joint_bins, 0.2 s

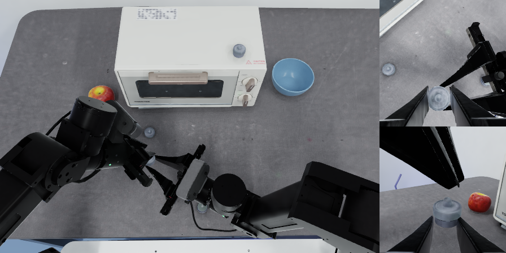R joints 62 110 31 79 2 -2, 228 101 140, 51 86 -1, 86 -51 0, 25. L joints -31 66 57 -46 14 14, 238 113 190, 34 -50 -80, -76 -64 8, 23. Camera 5 23 779, 44 0 -90, -2 -100 -1

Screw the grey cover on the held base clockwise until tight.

128 128 128 128 128 128 0 118 158 163 89 112 77 82
